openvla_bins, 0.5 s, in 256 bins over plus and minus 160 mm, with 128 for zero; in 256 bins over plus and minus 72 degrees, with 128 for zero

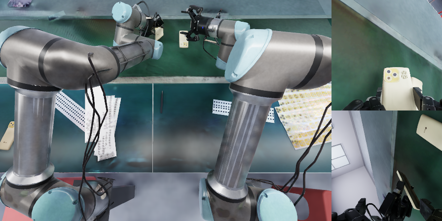R 79 -437 830, -74 -41 53, -1 80 60, 88. L -42 -453 940, 46 -19 87, 76 -42 -49, 54. Camera 769, -1 -39 -92

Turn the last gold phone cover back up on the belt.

128 128 128 128 128 128 255 119 135 145 138 104 148 42
